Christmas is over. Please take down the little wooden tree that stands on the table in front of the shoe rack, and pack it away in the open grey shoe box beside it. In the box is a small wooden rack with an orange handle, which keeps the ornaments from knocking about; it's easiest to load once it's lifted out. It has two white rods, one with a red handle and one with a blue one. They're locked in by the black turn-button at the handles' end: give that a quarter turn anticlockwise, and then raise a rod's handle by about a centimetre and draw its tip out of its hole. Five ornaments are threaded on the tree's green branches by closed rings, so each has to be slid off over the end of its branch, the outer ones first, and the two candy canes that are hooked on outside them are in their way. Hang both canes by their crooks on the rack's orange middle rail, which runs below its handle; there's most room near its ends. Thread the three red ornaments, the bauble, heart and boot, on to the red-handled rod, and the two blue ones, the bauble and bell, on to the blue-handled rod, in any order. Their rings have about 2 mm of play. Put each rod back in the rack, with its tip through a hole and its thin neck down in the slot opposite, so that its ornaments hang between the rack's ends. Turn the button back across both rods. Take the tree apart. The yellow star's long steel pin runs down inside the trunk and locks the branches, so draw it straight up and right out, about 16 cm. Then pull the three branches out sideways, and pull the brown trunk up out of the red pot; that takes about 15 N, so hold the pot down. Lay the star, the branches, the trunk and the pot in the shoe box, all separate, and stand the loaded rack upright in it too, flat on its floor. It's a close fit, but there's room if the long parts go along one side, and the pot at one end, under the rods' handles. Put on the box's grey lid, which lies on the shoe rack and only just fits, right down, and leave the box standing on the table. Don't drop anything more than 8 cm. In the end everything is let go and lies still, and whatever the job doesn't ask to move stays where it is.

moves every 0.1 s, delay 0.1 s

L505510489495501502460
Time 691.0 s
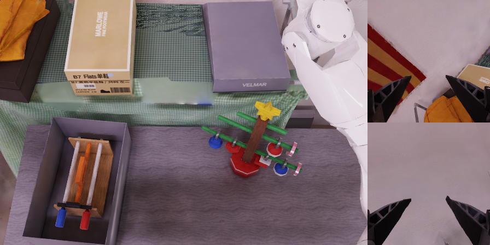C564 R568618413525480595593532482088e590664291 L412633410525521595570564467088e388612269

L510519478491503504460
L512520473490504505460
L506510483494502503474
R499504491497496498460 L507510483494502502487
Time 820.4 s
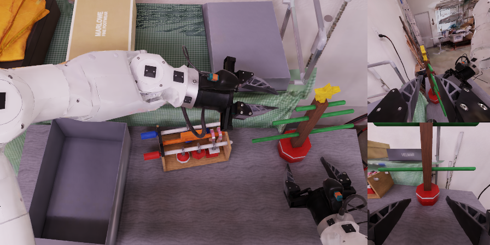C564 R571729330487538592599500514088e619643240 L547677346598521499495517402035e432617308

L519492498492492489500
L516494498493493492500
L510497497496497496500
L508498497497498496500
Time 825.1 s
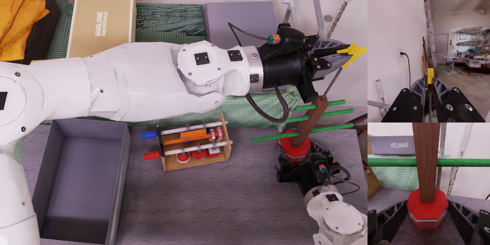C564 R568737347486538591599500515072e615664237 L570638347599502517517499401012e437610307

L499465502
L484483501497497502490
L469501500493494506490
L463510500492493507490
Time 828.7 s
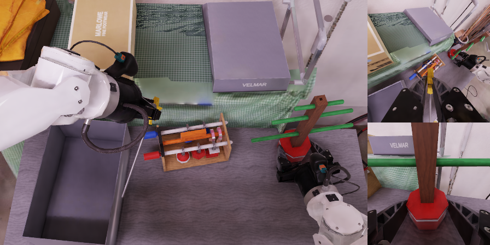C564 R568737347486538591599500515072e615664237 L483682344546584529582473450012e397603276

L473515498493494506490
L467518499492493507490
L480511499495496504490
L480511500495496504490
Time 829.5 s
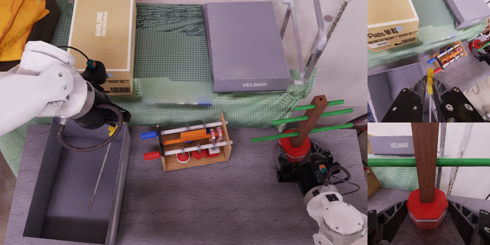C564 R568737347486538591599500515072e615664237 L462695342528594517592479467012e398602277

L474516499495494504490
L468522498493493505490
L479514499495495503490e504497504
L488520500497495497490e498505503
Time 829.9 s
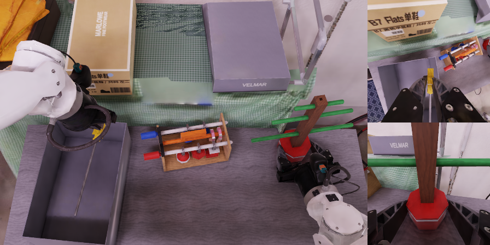C564 R568737347486538591599500515072e615664237 L453701342521597512595482475012e398603278

L492529501499494493490
L491529499498493493490
L500530497498494491490
L508533499499495489490
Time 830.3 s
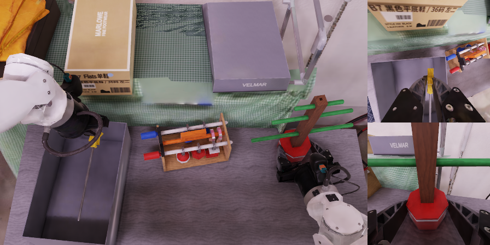C564 R568737347486538591599500515072e615664237 L451711343530594513595472483012e396608279

L509533496497496489490
L507530496497497490490
L506527498499497491490
L505524497499497493490
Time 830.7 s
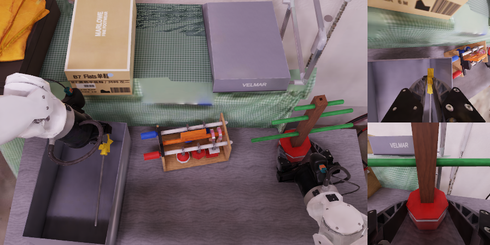C564 R569737347486538591599500515072e615664237 L455723342543589512590459487012e394616282

L505519498498497494490
L504514499499498495490
L502512499
L502510499
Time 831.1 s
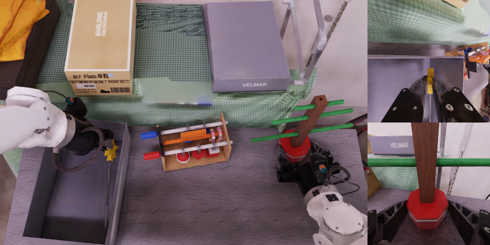C564 R569737347486538591599500515072e615664237 L456729342548587512588453490012e393620284

L502508500
L503508500
L502508500
L502508499
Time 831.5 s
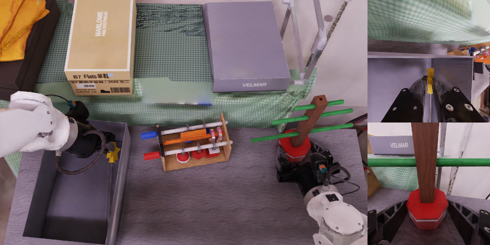C564 R569737347486538591599500515072e615664237 L457732341548587512588453491012e394622286

L502505500
L501502500
hold
hold
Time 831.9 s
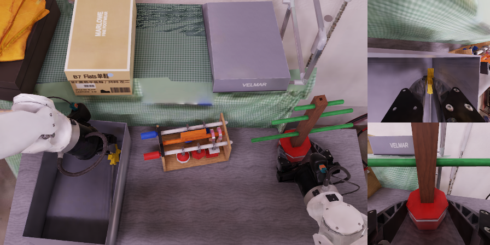C564 R569737347486538591599500515072e615664237 L457733341548587512588453491012e395621287

hold
Le508491506
Le518481513
Le524476516
L499499501e527476517
L498499501e531476518
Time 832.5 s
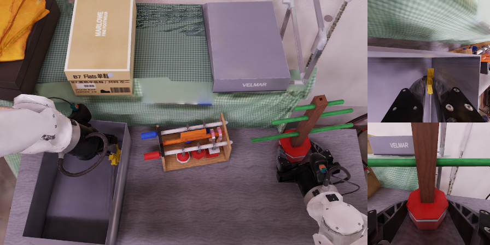C564 R569737347486538591599500515072e615664237 L458733341549586512587452491012e401616291

L497499501e535476519
L497499502e539477519
L496499502e542479519
L496498503e544481518
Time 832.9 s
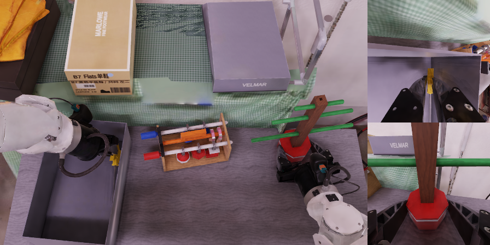C564 R569737347486538591599500515072e615664237 L458734341549586511587452491012e412610296

L496498503e546484518
L497498503e547487517
L497498503
L498498503
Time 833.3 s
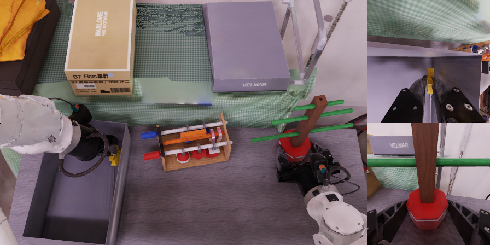C564 R569737347486538591599500515072e615664237 L458734341548587511588453490012e423606300

L499497503
L499498503
hold
hold
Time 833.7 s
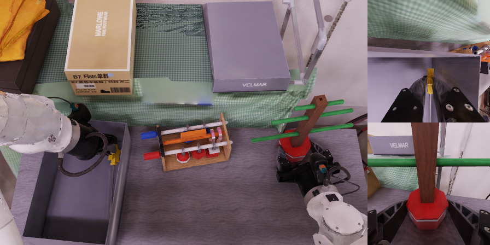C564 R569737347486538591599500515072e615664237 L458733341548587512588453490012e426605301

hold
hold
hold
hold
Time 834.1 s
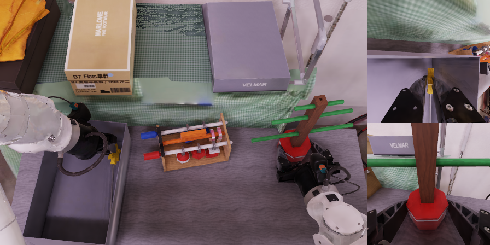C564 R569737347486538591599500515072e615664237 L457733342548587512588453490012e427605301

hold
L500500499499500499514
L500500499500500499511
L500501499500500500508
hold
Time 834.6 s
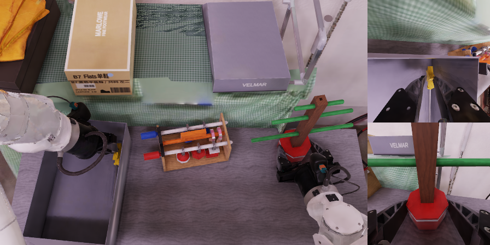C564 R569737347486538591599500515072e615664237 L458733342549586512587452490021e427605301

hold
hold
hold
hold
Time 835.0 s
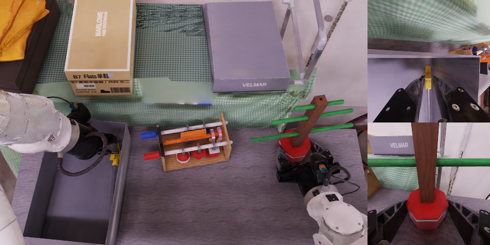C564 R569737347486538591599500515072e615664237 L458733341549586512587452491021e427604301

L495478500500507500500
L490456500500515500500
L486442508502518500500
L486442509502518500500
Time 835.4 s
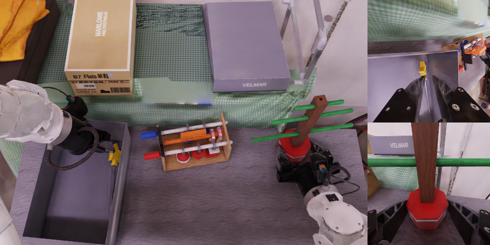C564 R569737347486538591599500515072e615664237 L455720340551586501584451476021e427599297

L505453509504516501507
L524464509507515502507
L537476504506513502500
L537484504506510502500
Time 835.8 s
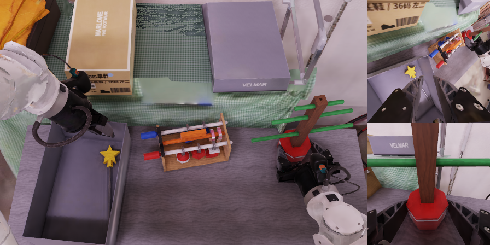C564 R569737347486538591599500515072e615664237 L461705342549587496577454457028e431591292

L536488503506509502500
L522492502504506501500
L522491502504506501500
L529490503505507501500
